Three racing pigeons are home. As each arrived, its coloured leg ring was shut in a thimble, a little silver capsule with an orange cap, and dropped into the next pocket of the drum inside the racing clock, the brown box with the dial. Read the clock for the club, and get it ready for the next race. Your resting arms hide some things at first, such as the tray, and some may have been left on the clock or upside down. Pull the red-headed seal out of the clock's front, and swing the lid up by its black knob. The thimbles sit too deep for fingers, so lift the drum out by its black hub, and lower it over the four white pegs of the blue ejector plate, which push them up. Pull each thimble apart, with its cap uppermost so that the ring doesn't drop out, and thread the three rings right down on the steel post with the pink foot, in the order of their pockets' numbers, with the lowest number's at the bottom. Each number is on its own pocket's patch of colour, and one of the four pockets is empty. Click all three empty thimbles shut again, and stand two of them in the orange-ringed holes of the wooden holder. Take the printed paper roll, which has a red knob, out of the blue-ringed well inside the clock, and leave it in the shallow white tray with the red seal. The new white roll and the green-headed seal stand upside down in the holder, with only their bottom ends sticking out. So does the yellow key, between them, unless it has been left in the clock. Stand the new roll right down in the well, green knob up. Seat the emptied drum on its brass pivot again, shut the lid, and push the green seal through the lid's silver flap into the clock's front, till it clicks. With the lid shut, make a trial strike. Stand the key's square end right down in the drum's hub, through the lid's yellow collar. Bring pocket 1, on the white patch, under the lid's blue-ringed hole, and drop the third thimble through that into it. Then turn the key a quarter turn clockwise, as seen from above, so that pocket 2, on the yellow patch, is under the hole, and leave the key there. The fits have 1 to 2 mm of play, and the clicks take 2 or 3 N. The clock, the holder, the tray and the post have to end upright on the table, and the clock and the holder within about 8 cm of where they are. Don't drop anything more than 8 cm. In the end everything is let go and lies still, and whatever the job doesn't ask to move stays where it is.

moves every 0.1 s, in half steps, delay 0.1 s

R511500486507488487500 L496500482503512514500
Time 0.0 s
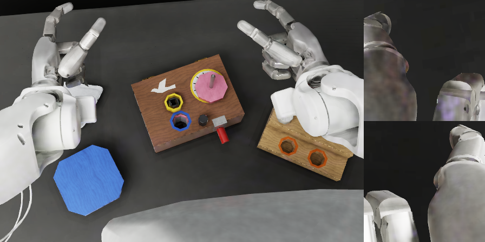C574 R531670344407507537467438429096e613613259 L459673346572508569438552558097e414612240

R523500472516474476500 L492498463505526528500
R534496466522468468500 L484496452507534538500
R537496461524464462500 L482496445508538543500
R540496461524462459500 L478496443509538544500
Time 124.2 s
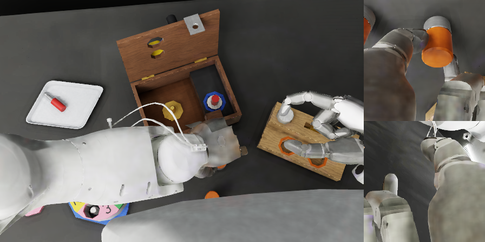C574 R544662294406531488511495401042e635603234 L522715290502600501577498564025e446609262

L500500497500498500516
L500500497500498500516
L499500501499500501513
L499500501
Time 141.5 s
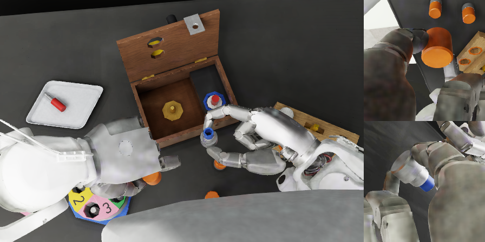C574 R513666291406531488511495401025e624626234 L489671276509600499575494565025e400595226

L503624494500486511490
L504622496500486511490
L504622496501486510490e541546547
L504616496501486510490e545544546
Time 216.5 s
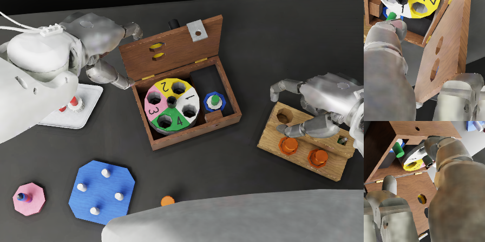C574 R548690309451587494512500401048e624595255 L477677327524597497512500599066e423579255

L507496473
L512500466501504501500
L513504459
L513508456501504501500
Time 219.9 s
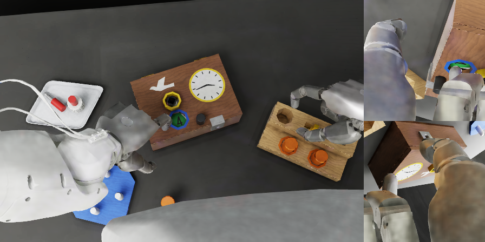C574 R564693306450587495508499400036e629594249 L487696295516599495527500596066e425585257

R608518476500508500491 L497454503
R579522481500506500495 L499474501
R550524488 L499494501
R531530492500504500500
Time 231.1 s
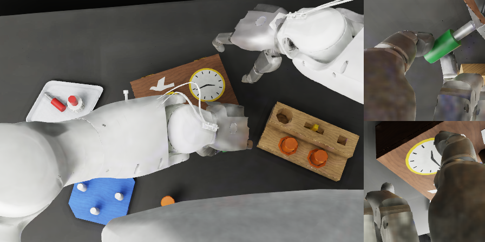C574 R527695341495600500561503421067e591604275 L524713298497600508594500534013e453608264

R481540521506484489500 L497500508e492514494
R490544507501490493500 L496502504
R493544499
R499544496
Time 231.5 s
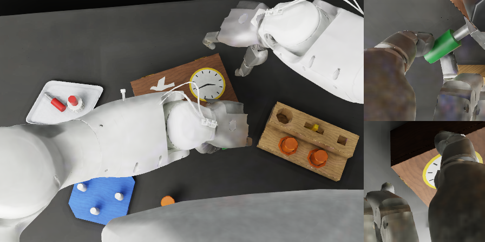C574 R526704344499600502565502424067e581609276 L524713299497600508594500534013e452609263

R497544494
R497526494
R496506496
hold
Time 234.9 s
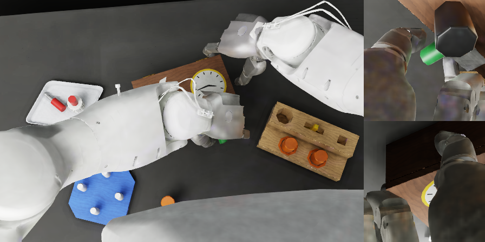C574 R526709342499600502565502424068e579613275 L522714303497600508594500534029e452611262

hold
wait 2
R496498510 L501484496
R493494518 L503470492
R494464514 L495466483
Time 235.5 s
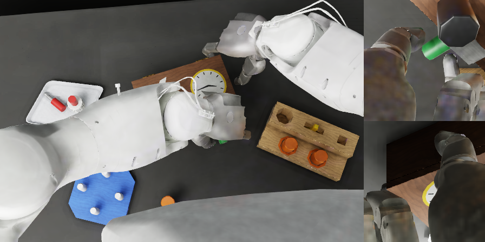C574 R525707342499600501566501425068e580611275 L522709301497600508594501534029e449608263

R497438506 L488466470
R507436510 L479466464
R506444509 L479464462
R506470509 L486478480
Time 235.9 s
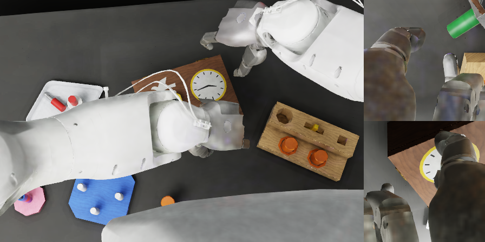C574 R525696343499600501566501425068e584605277 L519702294497600508594500534030e443603263

R504490507 L494494500
R501498504
R503498506
R501498504
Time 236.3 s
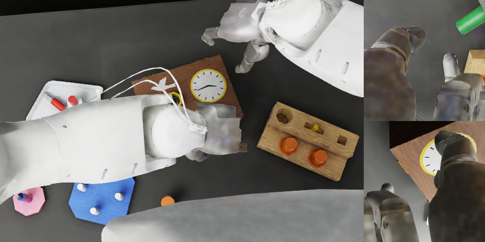C574 R525695343499600501566502425068e586603277 L519702294496600508594501534030e441601262

R501498504
R501498504
R501498504
R501498504
R501498504
R501498504
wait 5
R524500482501492499495
R547500462501488499495
R576500446500484500488
R593500432499478499489
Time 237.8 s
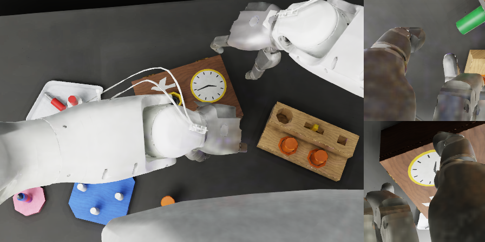C574 R537696333499600501574502433056e598599273 L519702294496600508594501534030e441601262

R601500426499478499486
R601498423500478500490
R603500425500478500486
R603500425500478500489
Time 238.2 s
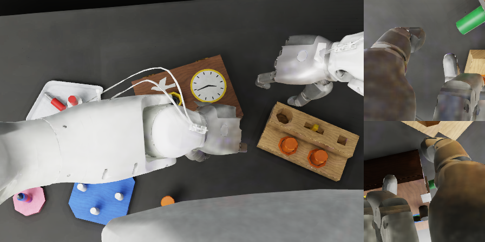C574 R559696316499600501585501447033e613593266 L519702294496600508594501534030e441601262

R577506441499482499492
R554512461499486499500e519486485
R534526472500486500500e499496501
R523536483500488500500
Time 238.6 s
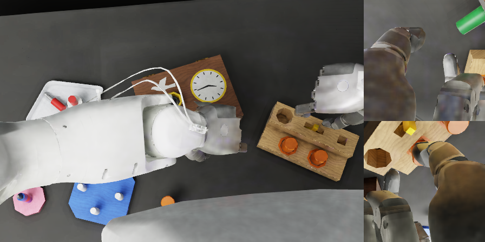C574 R570700308499600500590501457027e618592262 L519702294496600508594501534030e441601262

R510524487500492500500
R501506493
hold
hold
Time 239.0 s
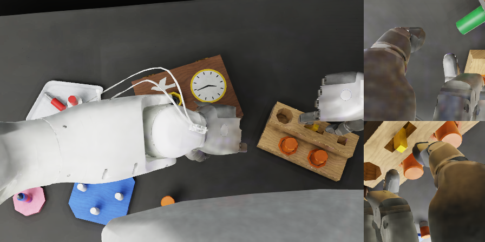C574 R571702307499600500591501459027e617593262 L519702294496600508594501534030e441601262

hold
R499516501
R499530501
R496532499
R497530500
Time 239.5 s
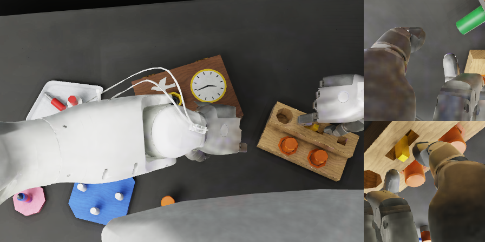C574 R571707307500600501591501459027e615596264 L519702294496600508594501534030e441601262

R499520499
R499510499e484498513
Re489492511
R497498503
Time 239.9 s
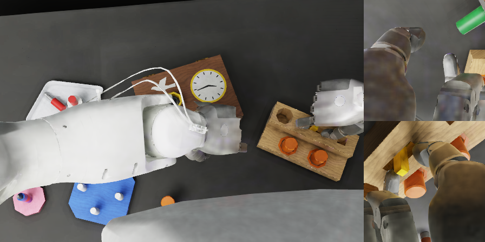C574 R570709307500600500591501459027e613597265 L519702294496600508594501534030e441601262

R500500500500500500474
R500500500500500500474
R499500499500500500495
R500500500500500500495
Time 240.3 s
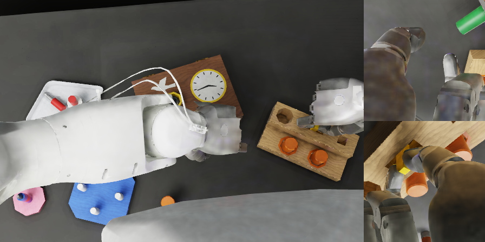C574 R570709307499600501591501459008e613596265 L519702294496600508594501534030e440601262

R500500500500500500495
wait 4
R500480500 L497474497500498497500
R500462500 L493450496500496494500
R501454501 L483418500502492487500
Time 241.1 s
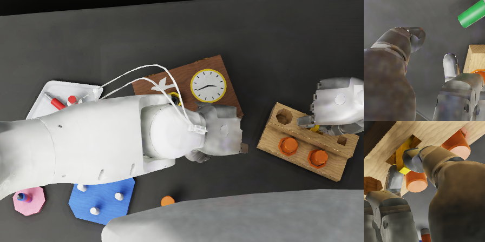C574 R570704307499600500591501459008e615593264 L518694293500600508593497536030e433597260

R501450501 L479392496502488482500
R501452501e509460494 L465406493500478466500
R501456501e506460497 L455430491501468452500
R490460504496504501495 L452454488501464449500
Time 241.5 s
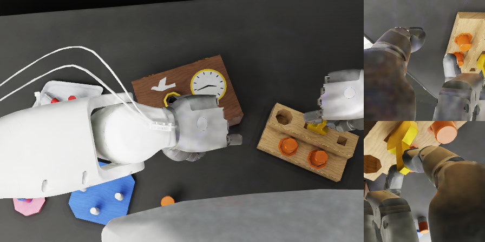C574 R570695307499600500591501459008e617587263 L512677291523597510584475549030e420593251

R483466500486508503495 L453470487501466449500
R460472494470520507495 L455482485501466449500
R442476489459530512495 L456486484501466449500
R436480487453532515495 L458488483501466449500
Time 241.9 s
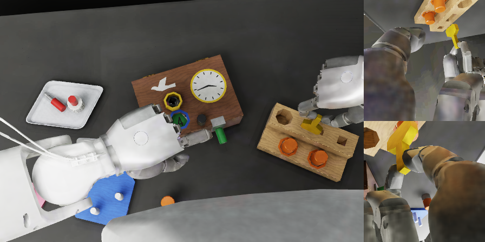C574 R562689306492598480584496446008e616586264 L503671288555581521552447566030e406599236

R436480487452532514495e477518517 L458490483501466449500
R434480487450532512495e497538500 L458492483499468448500
R435478488450532515495 L459492484499468448500
R442484484448532515495 L461490483501468449500e500624340
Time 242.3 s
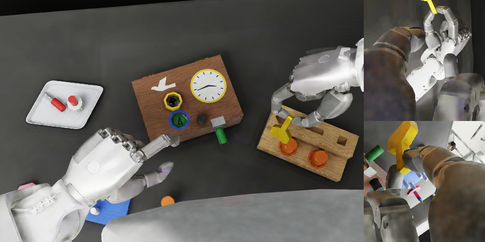C574 R547683304473583450569480430008e614592265 L496667285576553537511433573030e403610223

R439482484449532514495 L449500474498464446500e532638301
R434480484452532514495 L444502477498458441500e573642283
R435480485452532514495 L435504477496452436500e607636283
R435480485450534515495 L449518491495460452500e608610330
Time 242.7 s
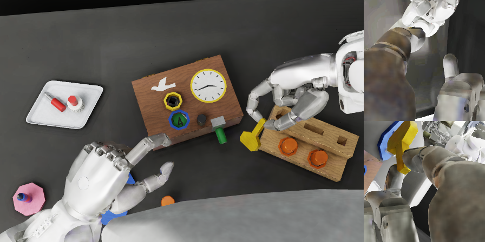C574 R532678301447551433551456426008e612601265 L493664284582526552475434571030e412631198

R435480485450534515495 L472530505495470472500e600582388
R436480487452532514495 L494524503494486489500e561540445
R435478485452532514495 L503504500
R435478485452532514495e500530489
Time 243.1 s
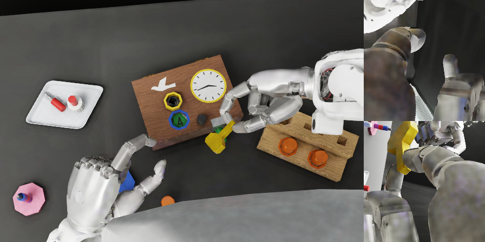C574 R517673298425519436539434435008e611606264 L491667285578520559463439570030e423642184

R436480487453532512495e500532489
R448486487460526511495 Le526512478
R456486490466522511495 Le530514473
R476492496482512504495
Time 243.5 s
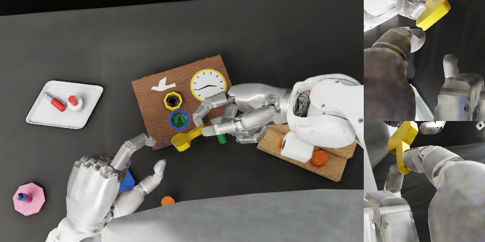C574 R507670296414496449533421449008e611610263 L491667285578520559463439570030e425643182

R496500499
hold
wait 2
L513504510501500501500
L528508520503498503500
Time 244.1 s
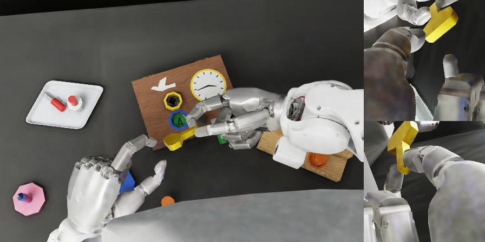C574 R506670295414496449533420449008e611611262 L493668286578520559463438570030e428645182

L529508524
L528506523
L515502513e527514502
L503500503e517506495
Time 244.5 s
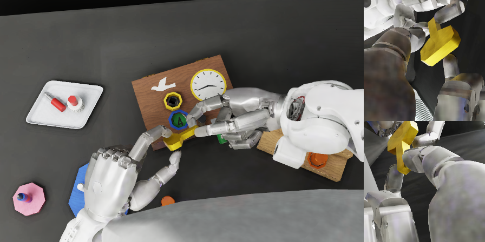C574 R506670295414496449533420449008e611611262 L497669289577520560463438569030e433648184

L500502500500500500469
L500500500500500500469
L500500500500500500494
L500500500500500500494
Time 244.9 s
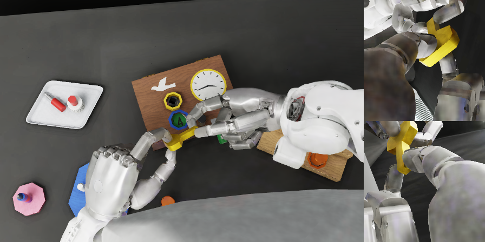C574 R506670295414496449533420450008e611611262 L497669290577520560463438569008e434648184

L500500500500500500494
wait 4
R500500500500500500523
R500500500500500500523
R500500500500500500514
hold
hold
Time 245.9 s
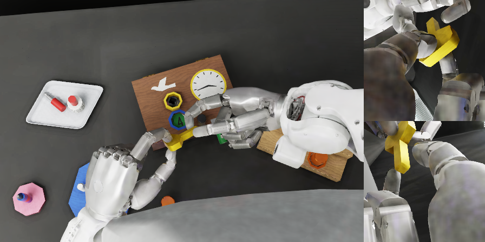C574 R506669296414496450533420449026e611611262 L497669290577520560463438569008e434648184

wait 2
R523502512
R542504523
R548512526521498487500
R546518525543496475500
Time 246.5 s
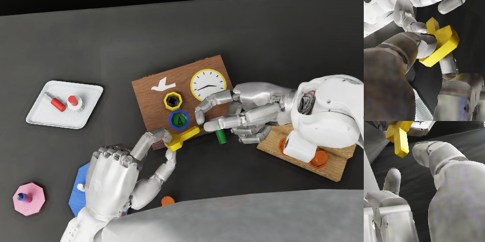C574 R514671299414503449530423444026e613609262 L497669290577520560463438569008e434648184

R534518520550496471507 L500504511494502514494
R522520514551494469507 L500510523487504530494e487494501
R520520512553494468507 L498514533481506544494e470488515
R520520512553496468500 L500516540478506552494
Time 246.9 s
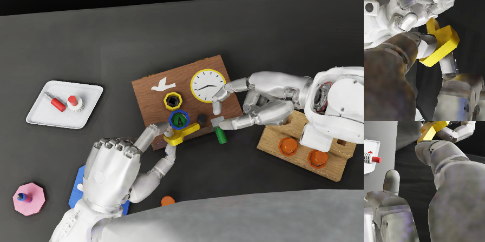C574 R520677303424548457516449416034e617603260 L498672295571547553482439577008e429646188

R520520512553496468505 L495514544477506554494
R518520510553494468500 L497516542475508555494e447472574
R518520510551494469505 L498514544477508556494e448468593
R518520510551496469500 L494512548478508558494
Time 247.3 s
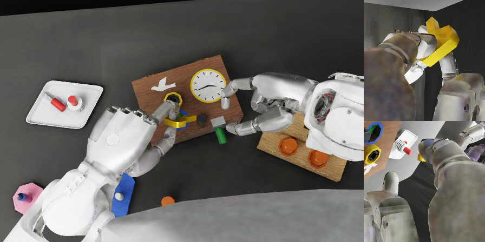C574 R524681305439575477511479403039e618599260 L498676303550578539508451587008e422642200

R513514507540496475500 L497512548477508556494
R508510506530496482500 L501512547477506556494e500472612
R506506503516498490500 L499510548478506555494
L499508548478508555494
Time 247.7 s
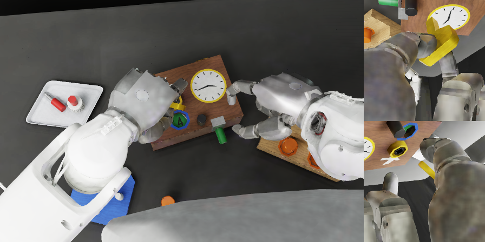C574 R526684306451587494511500401040e618598261 L497680312512597520529478593008e422636222

L505512542480508548494e536458608
L505516540483506542494
L503526523491504525494
L506536509499502507494e508482526
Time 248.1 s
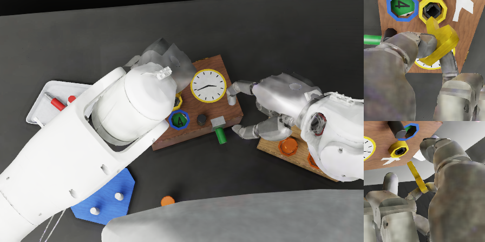C574 R526684306451587494511500401040e618598261 L497685319483598507537499593008e429630239

L500524503e498484516
L499500504
hold
hold
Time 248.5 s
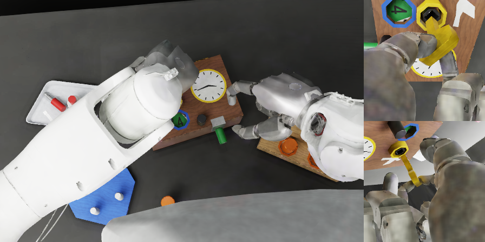C574 R526684306451587494512500401040e618598261 L497688320482598507537500593008e429629242

hold
L500506500501500499494
L500512500504500499494
L497512500
L499510501e491476517
L499512501e491468523
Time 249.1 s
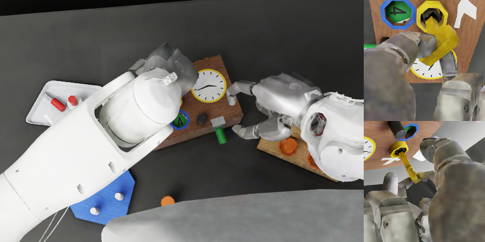C574 R526684306451587494512500401040e618598261 L498691319483598509537498593008e429628242

L496510504
L500514500
L501516499
L500518500e500478517
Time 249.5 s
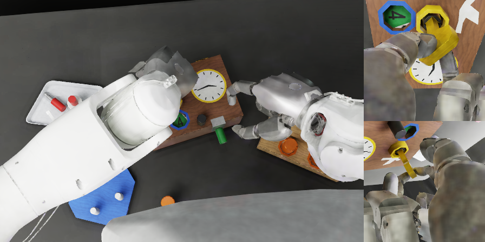C574 R526684306451587494512500401040e618598261 L497694319483598509537498593008e429625245

L501518501e500472523
L499506504
hold
hold
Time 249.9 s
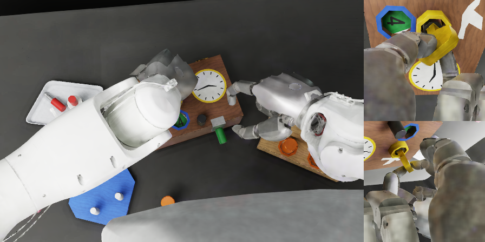C574 R526684306451587494512500401040e618598261 L497696320482598509537498593008e429622247

hold
L501500501500510500494
L501500501500522497494
L499500501499524499494
L500500500500524500494e494462520
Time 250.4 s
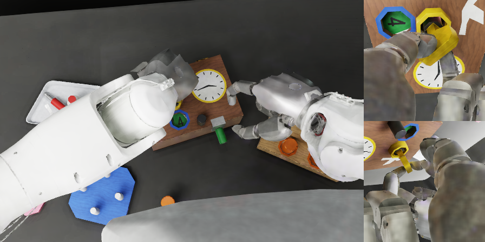C574 R526684306451587494512500401040e618598261 L498696320485598511548498587008e428619248

L500498500500524500494e496456524
L500498500500526500494
L500500500500518500494
L500500500500508500494
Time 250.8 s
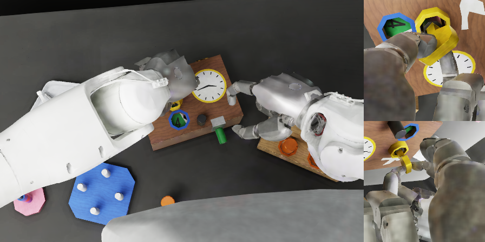C574 R526684306451587494512500401040e618598261 L498696320487598513562498578008e427613252

L500500500500516500494e503470517
L500500500500528500494e505460523
L500498500500528500494
L500498500500522500494
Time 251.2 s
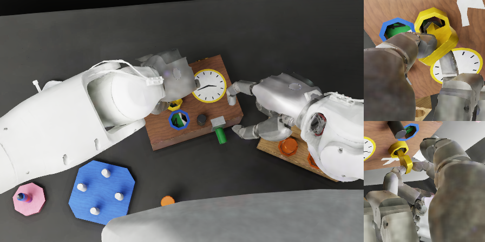C574 R526684306451587494512500401040e618598261 L497696320489598515574498567008e428608254

L500500500500516500494
L500500500500512500494e510476516
L500500500501520501494e515468519
L501498501501530501494
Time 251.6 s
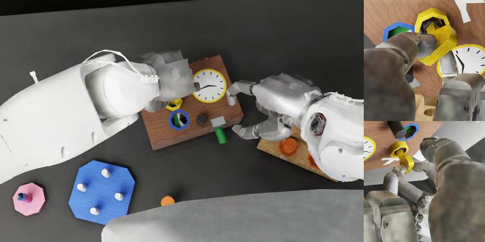C574 R526684306451587494512500401040e618598261 L497696320491598517582498557008e430605256

L500500500500526500494
L501500499500518500494
L501500499500516500494e517478514
L500500500500516500494e520474517
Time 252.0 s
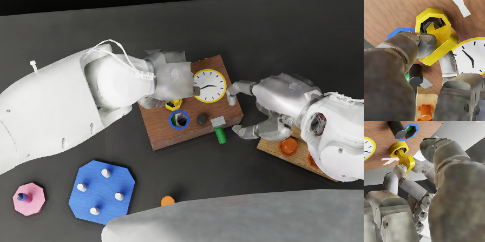C574 R526684306451587494512500401040e618598261 L497696319495598518590497543008e432603258

L501500501501524501494
L501500499500530500494
L501500499500524500494
L501500499500518500494e525480514
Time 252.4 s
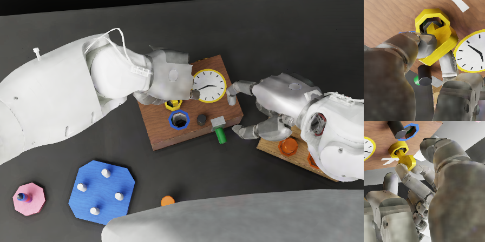C574 R526684306451587494512500401040e618598261 L497696319498598519597497526008e436600261

L500500500499508501494e521480513
hold
hold
hold
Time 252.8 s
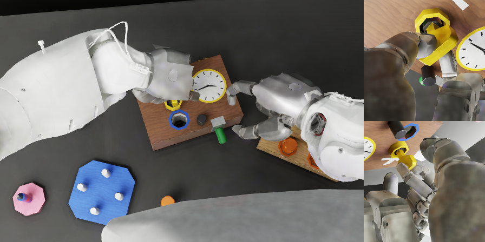C574 R526684306451587494512500401040e619597260 L497696319498598518597498522008e439598262

hold
R518494496504490496500 L501500499500500500522
R538486493506480492500 L501500499500500500522
R564478494506470486500 L500486500500500500515
R581474491510460482500 L499472501e500464506
R589470491512458480500 L497458500e497452506
